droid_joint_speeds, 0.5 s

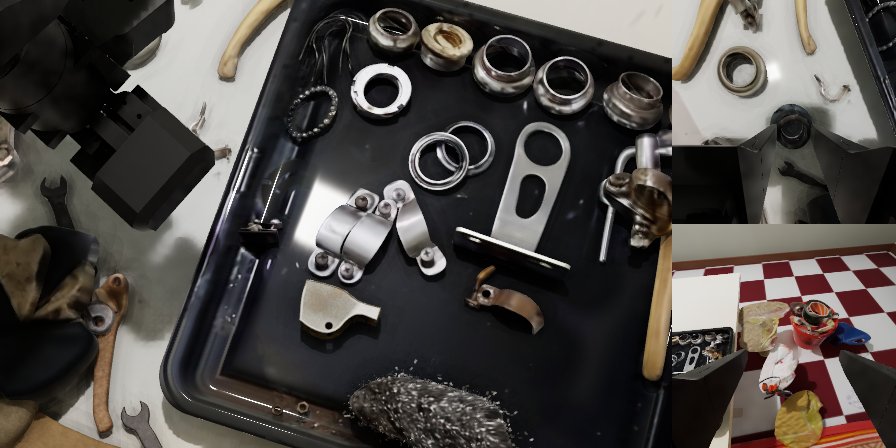R joints 1 69 74 -43 0 0, 354 -307 274, 78 1 -62, 2 -100 0, 85. L joints -6 103 66 -40 3 11, 364 266 22, 23 -6 -97, -29 -96 0, 29. Camera 151 1 749, 28 14 -95, 44 -90 0

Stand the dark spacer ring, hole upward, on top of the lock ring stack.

[0.00, 0.00, 0.00, 0.00, 0.00, 0.00, 0.01, 0.00, 0.00, -0.02, 0.03, 0.01, 0.00, 0.52]
